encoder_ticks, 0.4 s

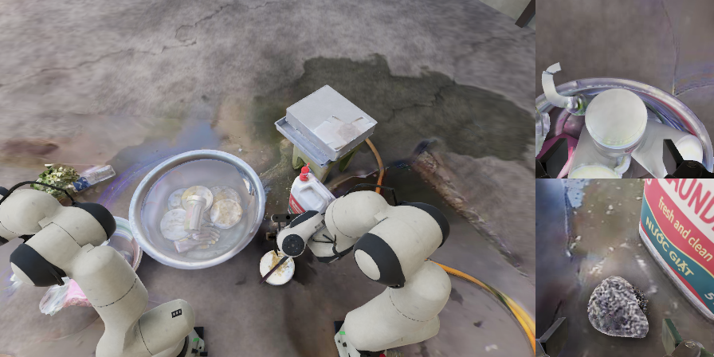R joints 7 9 23 -149 -97 163 124, 393 -77 73, 47 0 -88, -1 -100 0, 87. L joints 25 29 35 -97 -22 105 -19, 356 802 185, -6 -26 -97, 100 -7 -4, 87. Camera -110 9 1282, 55 -2 -84, -4 -100 0
2130,2156,2308,354,939,3904,3457,87,2336,2381,2449,939,1799,3243,1835,87

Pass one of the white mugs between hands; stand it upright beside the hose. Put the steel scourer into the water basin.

2130,2157,2308,354,939,3904,3457,88,2334,2387,2451,938,1803,3252,1822,88
